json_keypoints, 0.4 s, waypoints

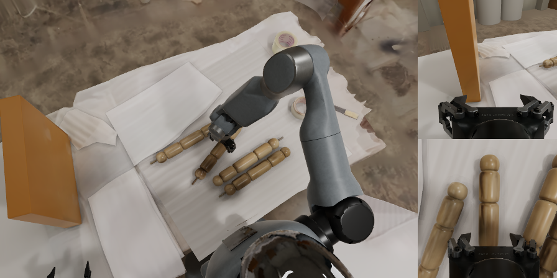R 403 -185 73, 0 0 -100, -94 -33 0, 76. L 305 462 233, 76 -31 -57, -40 -92 -3, 102. Camera 121 62 1306, 26 -17 -95, -55 -83 0
{"right": {"points": [403.6, -185.0, 192.9, 448.5, -169.2, 72.8, 358.2, -200.6, 73.0]}, "left": {"points": [213.6, 499.4, 301.6, 280.7, 405.9, 231.8, 329.2, 517.5, 235.1]}}

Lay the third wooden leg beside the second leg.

{"right": {"points": [405.8, -181.3, 144.8, 447.1, -166.9, 24.8, 364.7, -195.7, 24.8]}}
